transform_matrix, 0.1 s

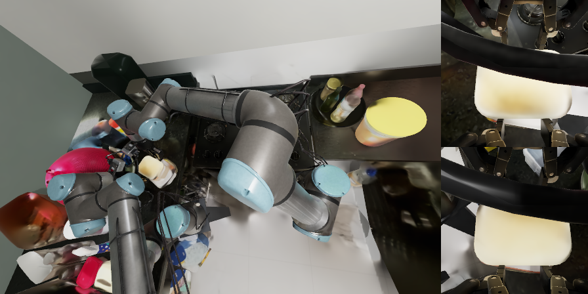R 307 372 294, -20 18 -96, 65 76 0, 47. L 218 449 296, 20 -18 -96, -65 -76 1, 49. Camera -28 -22 954, 40 10 -91, -23 -95 -20
right matrix: -0.730 0.653 -0.201 0.307 0.628 0.758 0.177 0.372 0.268 0.003 -0.963 0.294; gripper: 0.047
left matrix: 0.736 -0.645 0.203 0.218 -0.620 -0.764 -0.178 0.449 0.270 0.005 -0.963 0.296; gripper: 0.049

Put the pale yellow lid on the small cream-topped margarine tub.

right matrix: -0.730 0.652 -0.204 0.300 0.625 0.758 0.185 0.375 0.275 0.008 -0.961 0.283; gripper: 0.048
left matrix: 0.734 -0.647 0.208 0.214 -0.620 -0.762 -0.186 0.448 0.278 0.007 -0.960 0.281
